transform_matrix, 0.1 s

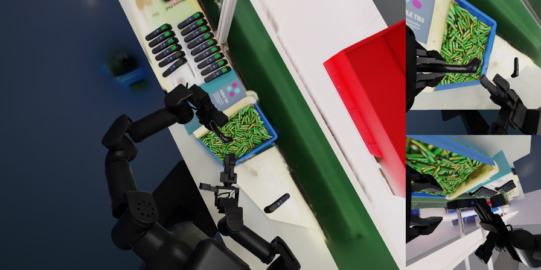R 351 97 154, 82 56 -10, 20 -11 97, 55. L 406 243 159, -18 -53 -83, -98 14 12, 20. Camera 305 219 1215, 4 3 -100, 64 -77 0
right matrix: -0.539 0.197 0.819 0.351 0.819 -0.108 0.564 0.097 0.199 0.974 -0.103 0.154; gripper: 0.055
left matrix: -0.051 -0.983 -0.178 0.406 -0.837 0.140 -0.529 0.243 0.545 0.122 -0.830 0.159; gripper: 0.020

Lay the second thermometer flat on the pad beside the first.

right matrix: -0.571 0.181 0.801 0.353 0.805 -0.068 0.590 0.107 0.161 0.981 -0.107 0.153; gripper: 0.056
left matrix: -0.081 -0.977 -0.197 0.405 -0.836 0.174 -0.520 0.236 0.542 0.122 -0.831 0.159; gripper: 0.000
